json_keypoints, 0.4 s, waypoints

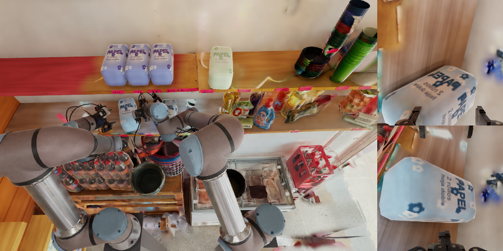R 616 267 142, 57 47 -68, 69 18 70, 0. L 577 430 144, 73 -29 -62, 68 17 71, 68. Camera -160 0 1096, 57 0 -82, -2 -100 -1
{"right": {"points": [548.1, 211.4, 223.5, 609.5, 265.7, 135.2, 623.3, 269.2, 149.3]}, "left": {"points": [490.0, 464.8, 218.5, 607.0, 437.0, 175.4, 547.3, 422.1, 112.6]}}

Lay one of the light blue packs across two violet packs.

{"right": {"points": [573.2, 222.3, 181.5, 634.9, 276.6, 93.5, 648.6, 280.1, 107.5]}, "left": {"points": [518.0, 467.0, 175.2, 634.9, 439.1, 131.8, 575.2, 424.2, 69.3]}}
